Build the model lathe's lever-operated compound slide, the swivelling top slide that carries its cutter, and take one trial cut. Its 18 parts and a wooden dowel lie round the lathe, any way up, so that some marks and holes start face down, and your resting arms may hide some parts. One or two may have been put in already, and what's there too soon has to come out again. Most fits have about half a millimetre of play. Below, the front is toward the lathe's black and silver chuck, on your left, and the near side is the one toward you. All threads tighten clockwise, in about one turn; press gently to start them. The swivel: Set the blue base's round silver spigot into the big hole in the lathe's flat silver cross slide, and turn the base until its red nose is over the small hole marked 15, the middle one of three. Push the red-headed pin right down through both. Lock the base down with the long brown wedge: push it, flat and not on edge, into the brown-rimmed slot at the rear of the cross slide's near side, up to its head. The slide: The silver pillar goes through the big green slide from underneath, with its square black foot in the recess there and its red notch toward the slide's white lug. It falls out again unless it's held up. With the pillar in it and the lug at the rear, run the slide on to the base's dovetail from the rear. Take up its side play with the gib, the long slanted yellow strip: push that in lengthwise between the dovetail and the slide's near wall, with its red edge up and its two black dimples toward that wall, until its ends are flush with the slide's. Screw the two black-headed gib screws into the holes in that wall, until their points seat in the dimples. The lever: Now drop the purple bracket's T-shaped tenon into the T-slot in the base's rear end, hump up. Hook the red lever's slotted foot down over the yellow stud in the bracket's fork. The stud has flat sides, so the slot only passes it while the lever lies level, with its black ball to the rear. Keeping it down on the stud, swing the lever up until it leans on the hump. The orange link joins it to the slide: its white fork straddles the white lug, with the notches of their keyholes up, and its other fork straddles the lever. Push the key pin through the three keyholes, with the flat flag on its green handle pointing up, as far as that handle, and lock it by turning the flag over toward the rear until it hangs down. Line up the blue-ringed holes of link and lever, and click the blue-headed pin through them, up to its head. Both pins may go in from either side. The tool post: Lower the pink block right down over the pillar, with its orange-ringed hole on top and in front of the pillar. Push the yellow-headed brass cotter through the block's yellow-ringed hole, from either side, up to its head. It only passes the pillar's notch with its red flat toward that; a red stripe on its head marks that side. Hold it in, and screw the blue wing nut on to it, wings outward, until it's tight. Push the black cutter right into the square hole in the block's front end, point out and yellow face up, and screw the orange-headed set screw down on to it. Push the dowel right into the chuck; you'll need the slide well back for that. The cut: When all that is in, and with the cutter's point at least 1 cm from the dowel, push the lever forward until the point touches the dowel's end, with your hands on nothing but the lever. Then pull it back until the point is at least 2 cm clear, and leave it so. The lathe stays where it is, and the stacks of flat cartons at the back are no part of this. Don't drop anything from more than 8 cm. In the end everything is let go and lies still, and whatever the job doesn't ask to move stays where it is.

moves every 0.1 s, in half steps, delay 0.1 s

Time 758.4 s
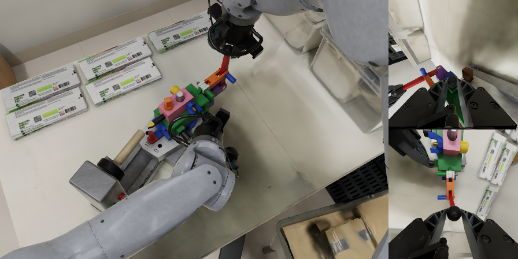C563 R515651379492598519433481572027e540545305 L506677351511556582451575455016e438630252

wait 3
R497500497
R493500495503498499490
R492500493 L498500495
R492502493503500497490 L498500495
R493502495
R495500496
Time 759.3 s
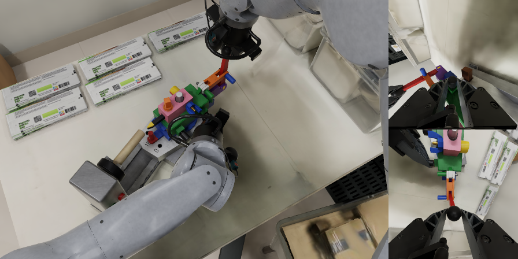C563 R514651378494598521433480571027e539544304 L505677351511556582451575455016e437630251

R497500497
R497500497
R496502499
R496502499
R496500499
R496500499
R496500499
R496502499
R496502499
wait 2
L501500498507500492490
L501500498513500486490
L501500496514502484490
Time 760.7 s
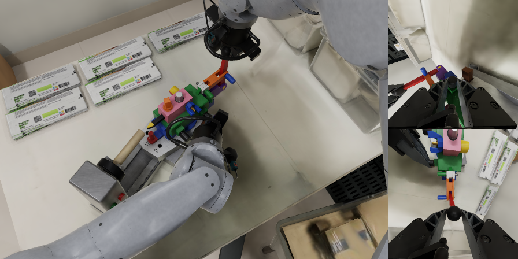C563 R514651378494597522433480571027e538544304 L505677351512553584454578457016e437632250

L501500496514502484490
L501500496508502490490
L501502496
L501500496
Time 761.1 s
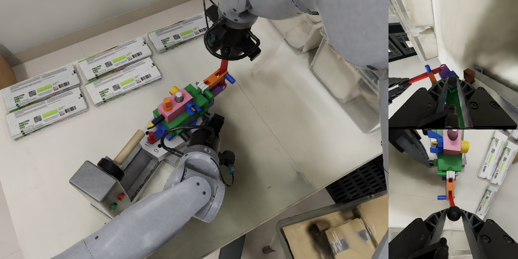C563 R514651378494597522433480571027e538544304 L505677351516545588461585464016e436635245

L501500496
L501500496
L501500496
L501500496
L501500496
L501500496
L501500496
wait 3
L501500496500502500514
L503500499500502500513
L501500498500502500509
L490502503
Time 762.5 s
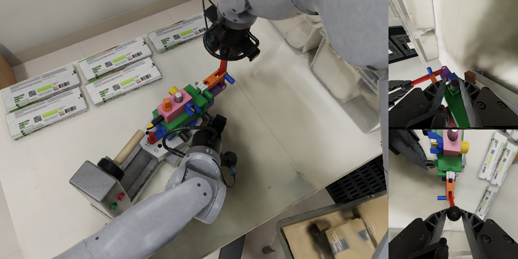C563 R513651378494598521432480571027e538544304 L507676351518545587461585465027e436635245

L493496485
L494488468
L480472455497496503500
L464460451495492502500
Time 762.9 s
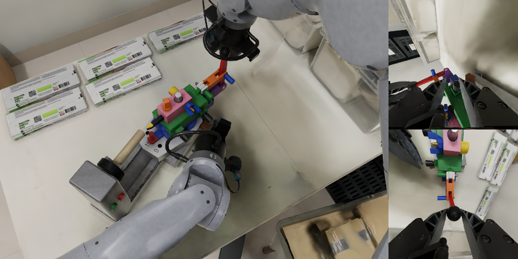C563 R513651378494598521432480571027e538544304 L509674346519546587461585464027e434635244

L452438456495492502500
L446430456492492504500
L433418466494490504500
L426418474495490502500
